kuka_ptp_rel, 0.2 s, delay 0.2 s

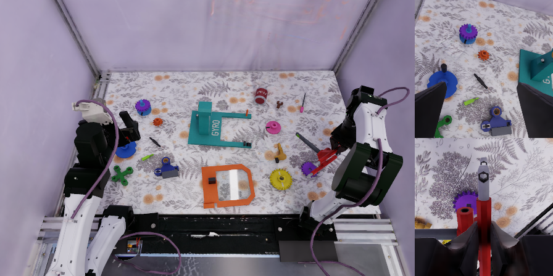R joints -24 91 75 -69 12 29, 252 -430 138, 4 -24 -97, -80 -59 11, 14. L joints -9 36 46 -30 -5 -15, 258 299 280, 95 3 -30, 10 -97 22, 84. Camera -194 15 965, 51 2 -86, 1 -100 -1

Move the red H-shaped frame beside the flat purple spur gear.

R: PTP_REL {A1 -1.33, A2 -1.10, A3 -1.99, A4 -1.32, A5 0.96, A6 6.89}
R: GRIP(0.0)
